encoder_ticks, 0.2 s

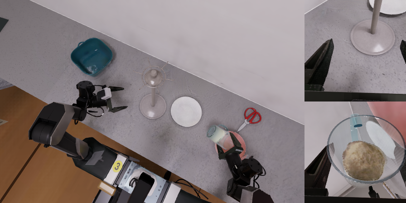R joints -5 104 -18 -60 32 102, 361 -262 122, 75 49 -44, -59 20 -78, 80. L joints 15 92 -18 -44 -56 31, 311 265 161, 62 -71 -33, -75 -66 -1, 88. Camera 128 7 990, 27 14 -95, 46 -89 0
1995,3227,1843,1366,2415,3204,80,2213,3095,1844,1550,1413,2398,88

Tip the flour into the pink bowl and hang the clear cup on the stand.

1975,3232,1828,1380,2428,3288,40,2213,3095,1844,1550,1413,2398,88
